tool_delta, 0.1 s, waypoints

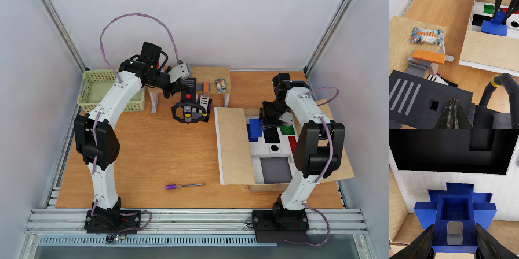R 270 849 522, -22 97 8, 2 8 -100, 32. L -34 712 592, 76 62 18, 24 -1 -97, 0. Camera 961, 0 86 50, 100 0 0

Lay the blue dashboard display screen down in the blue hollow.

R500499525501500500485 L501500501500500500500
